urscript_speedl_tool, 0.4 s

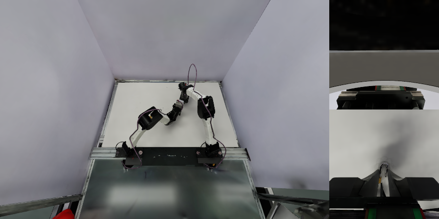R 185 972 668, 12 94 31, 94 0 -34, 25. L 137 974 606, 36 30 88, -92 0 38, 26. Camera 992, 1 86 52, 100 -1 0

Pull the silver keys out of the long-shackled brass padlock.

speedl(in_tool([0.000, 0.000, 0.000, 0.00, 0.00, 0.00]), a=5) # right
rq_move(255) # right
speedl(in_tool([-0.009, 0.001, 0.001, 0.00, 0.00, -0.01]), a=5) # left
rq_move(255) # left
